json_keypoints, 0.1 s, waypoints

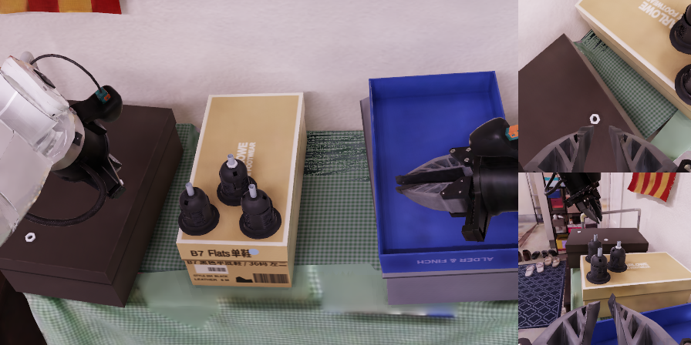R 552 -2 213, 17 93 -34, 98 -18 -1, 15. L 606 376 186, 45 -6 -89, -64 -71 -28, 20. Camera -2 3 957, 61 18 -78, 11 -98 -14
{"right": {"points": [531.8, -113.1, 253.6, 534.8, 1.3, 213.4, 569.1, -5.0, 213.2]}, "left": {"points": [551.8, 383.0, 293.3, 593.1, 361.5, 180.8, 619.0, 390.4, 192.1]}}

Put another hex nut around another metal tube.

{"right": {"points": [532.0, -112.9, 253.9, 534.6, 1.4, 213.5, 569.1, -4.8, 213.3]}, "left": {"points": [555.6, 404.1, 285.5, 598.6, 374.7, 175.4, 621.4, 408.4, 183.1]}}
